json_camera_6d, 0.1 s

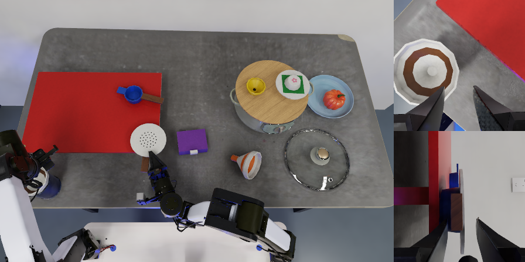R -142 79 902, -39 -86 34, 5 -39 -92, 29. L -457 109 816, -26 12 96, 73 -62 28, 29. Camera 993, 3 -38 -92
{"right": {"position": [-0.142, 0.079, 0.902], "rotation": [-0.921, 0.337, -0.195, 0.053, -0.388, -0.920], "gripper": 0.029}, "left": {"position": [-0.457, 0.109, 0.816], "rotation": [-0.627, -0.776, -0.071, 0.734, -0.619, 0.278], "gripper": 0.029}}

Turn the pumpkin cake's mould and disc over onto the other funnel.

{"right": {"position": [-0.148, 0.081, 0.903], "rotation": [-0.977, 0.178, -0.116, 0.038, -0.394, -0.918], "gripper": 0.029}, "left": {"position": [-0.457, 0.109, 0.816], "rotation": [-0.627, -0.776, -0.071, 0.735, -0.619, 0.279], "gripper": 0.028}}
